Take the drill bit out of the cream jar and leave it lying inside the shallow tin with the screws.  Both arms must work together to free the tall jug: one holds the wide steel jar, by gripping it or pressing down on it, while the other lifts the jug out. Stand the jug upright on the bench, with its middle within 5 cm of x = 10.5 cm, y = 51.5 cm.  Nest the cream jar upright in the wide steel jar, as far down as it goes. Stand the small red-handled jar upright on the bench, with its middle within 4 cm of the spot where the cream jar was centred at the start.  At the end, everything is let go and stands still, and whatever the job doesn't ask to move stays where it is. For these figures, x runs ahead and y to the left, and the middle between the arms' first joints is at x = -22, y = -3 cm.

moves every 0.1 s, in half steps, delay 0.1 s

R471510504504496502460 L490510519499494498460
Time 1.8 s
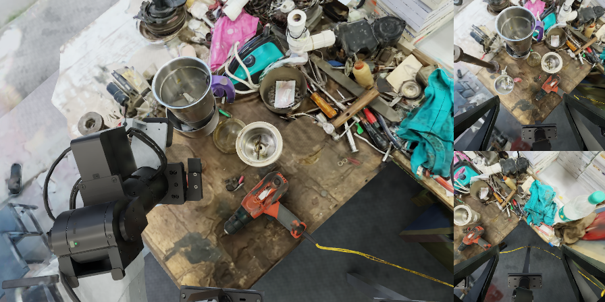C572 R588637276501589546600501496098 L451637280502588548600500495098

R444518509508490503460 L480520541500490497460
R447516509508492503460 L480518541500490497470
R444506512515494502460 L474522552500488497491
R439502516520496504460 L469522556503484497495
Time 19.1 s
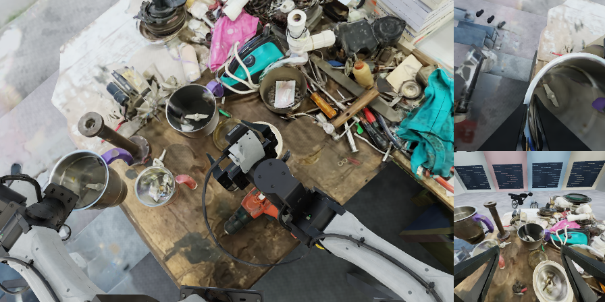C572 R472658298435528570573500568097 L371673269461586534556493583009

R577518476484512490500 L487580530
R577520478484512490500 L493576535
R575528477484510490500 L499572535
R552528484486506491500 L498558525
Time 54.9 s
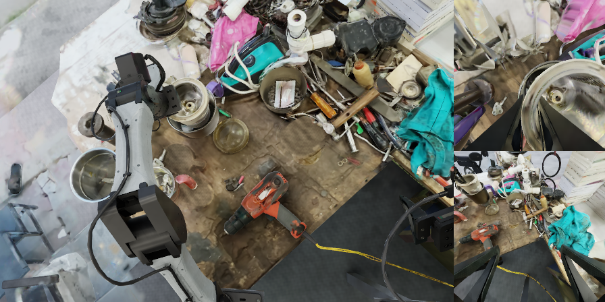C572 R563655271474563573594499535097 L426691333495594535596494527031

L500492506
L501490507
L501490507
L501490507
L500458503
L502426499
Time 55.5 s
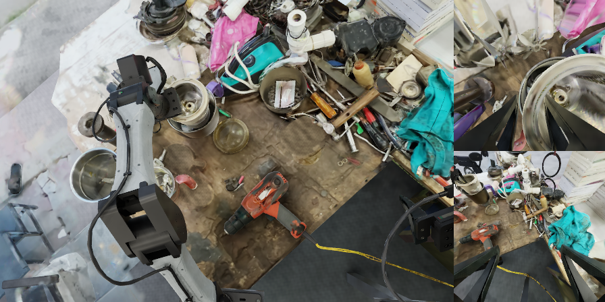C572 R563655271474563573594499535097 L426691332495594534596495528042

L502386487
L505364472
L506392439497516500500
L505424411494532502500
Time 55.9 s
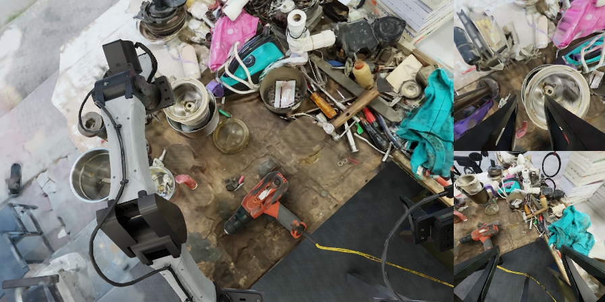C572 R563655271474563573594499535097 L426676333494593537596495527042

L503460415493530501500
L500474415496536501500
L504484419498544501500
L509490428500542500500
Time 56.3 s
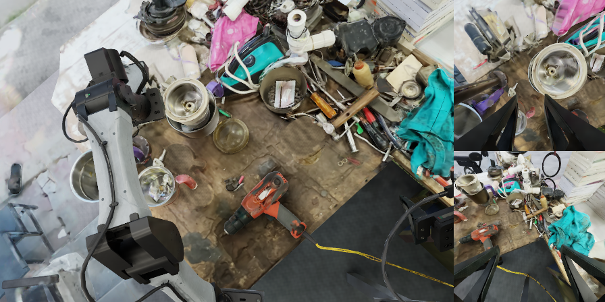C572 R563655271474563573594499535097 L424672321496595532599499516042

L505486429505546503500
L505488429508550503500
L507488441510546502500
L502492445511548504500
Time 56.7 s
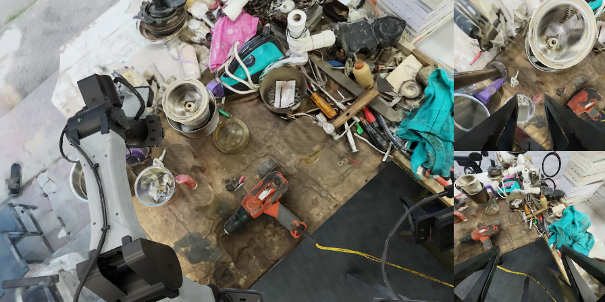C572 R563655271474563573594499535097 L424674305502596527600499496042

L504500444512552505500
L508502451511546504500
L505506448511548504500
L504510449514550504500
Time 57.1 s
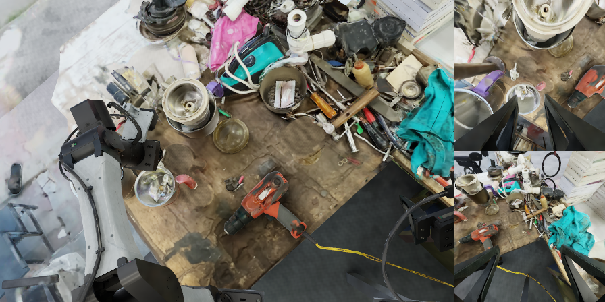C572 R563655271474563573594499535097 L423677296505597525597501477042

L506512455513544502500
L506518452511546504500
L506522455514550504500
L507520459513546502500
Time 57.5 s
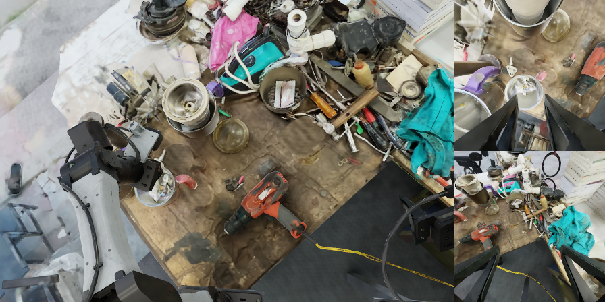C572 R563655271474563573594499535097 L422682287508597523592502462042

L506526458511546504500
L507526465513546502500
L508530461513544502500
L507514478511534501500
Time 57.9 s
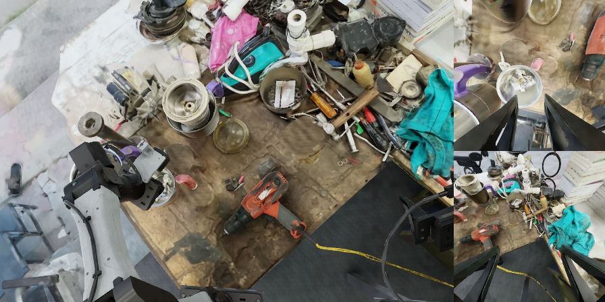C572 R563655271474563573594499535097 L421690277512597520582502443042

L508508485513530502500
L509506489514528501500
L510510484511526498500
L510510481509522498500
